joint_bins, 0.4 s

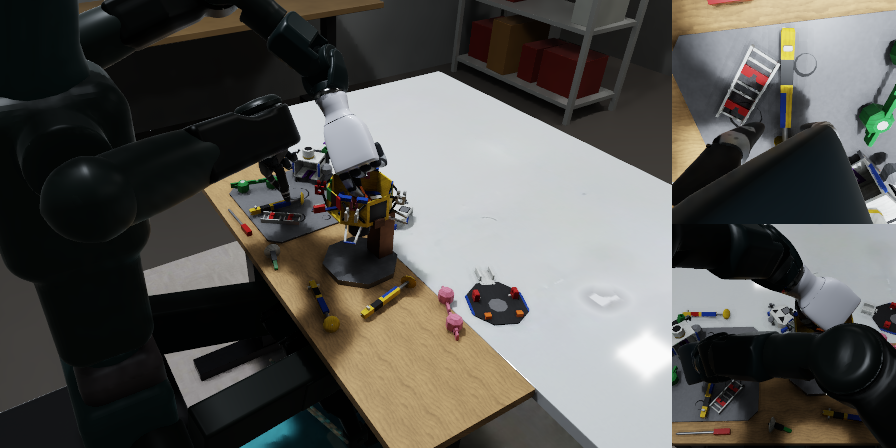R joints -91 14 108 48 -30 -16 18, 433 210 45, 15 -1 -99, 11 99 0, 34, tips -29 53 215, -22 103 208, -28 67 143, -46 80 131, -69 90 130. L joints -112 15 -134 25 45 -20 45, 471 -51 179, 22 -12 -97, -43 -90 2, 27, tips 7 70 218, 1 117 214, 16 74 153, 34 84 140, 58 94 142. Camera -34 -789 747, 42 69 -58, 85 -52 -1

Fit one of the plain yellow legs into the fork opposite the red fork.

128 128 128 129 128 127 128 83 128 128 128 128 128 128 128 128 128 128 128 128 128 128 128 128 128 128 128 128 128 128 0 128 128 128 128 128 128 128 128 128 128 128 128 128 128 128
